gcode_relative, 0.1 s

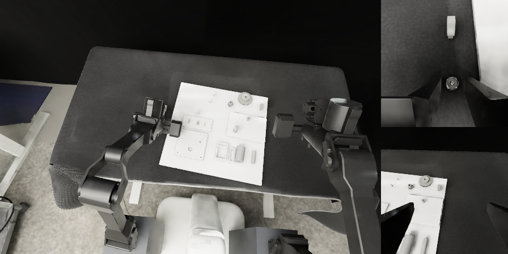R 355 -245 266, 76 1 -66, 2 -100 0, 86. L 426 193 14, 56 -7 -83, -13 -99 0, 25. Camera 19 55 854, 43 2 -90, 8 -100 2

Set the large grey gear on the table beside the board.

T1 G91 G1 X0.7 Y-0.4 Z-2.3 A0.0 B0.0 C0.0 S85.1
T2 G91 G1 X-0.4 Y-1.3 Z-0.9 A0.0 B0.1 C-0.4 S24.7
